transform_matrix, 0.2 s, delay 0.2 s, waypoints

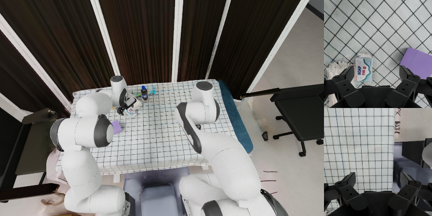R 329 -259 301, -2 1 -100, -100 3 2, 85. L 592 156 136, 0 0 -100, -68 73 0, 85. Camera -135 -48 1167, 57 -4 -82, -10 -99 -2
right matrix: -0.026 -0.999 -0.020 0.329 -1.000 0.026 0.010 -0.259 -0.009 0.020 -1.000 0.301; gripper: 0.085
left matrix: -0.733 -0.680 0.000 0.592 -0.680 0.733 -0.001 0.156 0.000 0.000 -1.000 0.136; gripper: 0.085

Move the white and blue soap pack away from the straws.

left matrix: -0.740 -0.672 -0.001 0.626 -0.672 0.740 0.000 0.142 0.001 0.000 -1.000 0.111
